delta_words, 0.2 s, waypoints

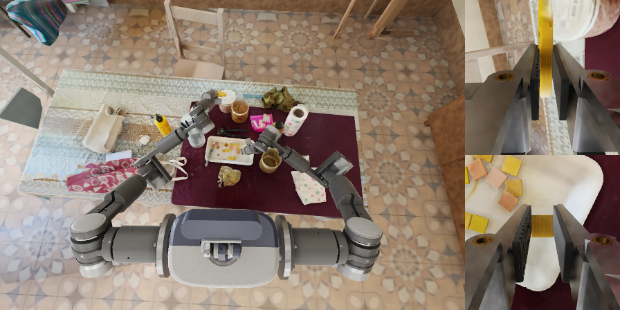R 88 1201 448, -10 94 32, 94 -1 33, 17. L -77 1051 691, 18 71 68, -17 71 -69, 9. Camera 1271, 1 94 33, 100 -1 0

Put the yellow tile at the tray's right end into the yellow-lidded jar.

R left 11 up 59 away 101 tipaway 1 cw 1 tipleft 1 close 3 L right 4 up 5 tipaway 1 close 5
